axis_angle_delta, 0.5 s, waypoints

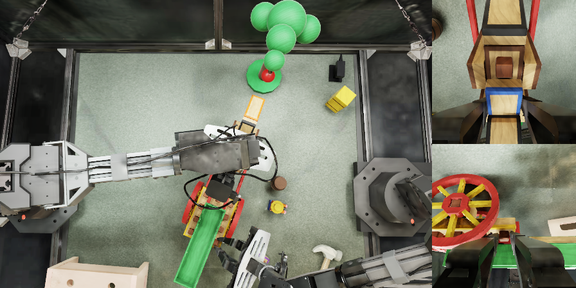R -117 -10 104, 25 61 -75, -92 39 1, 13. L 124 -57 160, 20 -8 -98, 37 93 0, 31. Camera 14 -3 861, 15 1 -99, 1 -100 0

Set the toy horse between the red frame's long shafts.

right position: 0.0 0.0 0.0; rotation: -0.28 0.74 -0.61 0.2; gripper: 0.0
left position: 1.2 -0.6 -0.3; rotation: 0.31 0.95 -0.05 7.3; gripper: 0.0
